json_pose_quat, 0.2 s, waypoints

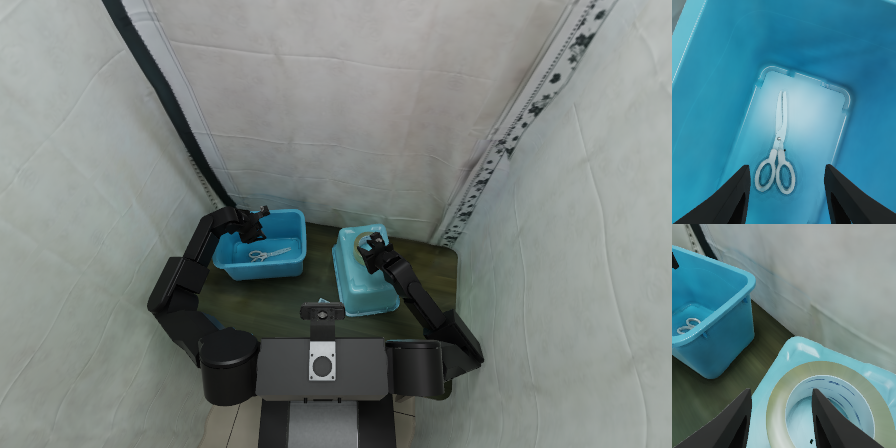R 411 -122 295, 72 54 -43, 59 -80 0, 37. L 505 239 214, 20 -45 -87, -91 -41 0, 44. Camera -131 -21 1348, 51 -1 -86, 0 -100 1
{"right": {"position": [0.411, -0.122, 0.295], "rotation": [0.167, -0.805, -0.264, -0.505], "gripper": 0.037}, "left": {"position": [0.505, 0.239, 0.214], "rotation": [0.139, 0.810, -0.527, 0.215], "gripper": 0.044}}

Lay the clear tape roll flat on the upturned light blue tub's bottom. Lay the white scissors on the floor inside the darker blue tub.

{"right": {"position": [0.409, -0.124, 0.294], "rotation": [0.166, -0.806, -0.265, -0.503], "gripper": 0.038}, "left": {"position": [0.497, 0.243, 0.230], "rotation": [0.146, 0.812, -0.513, 0.235], "gripper": 0.045}}
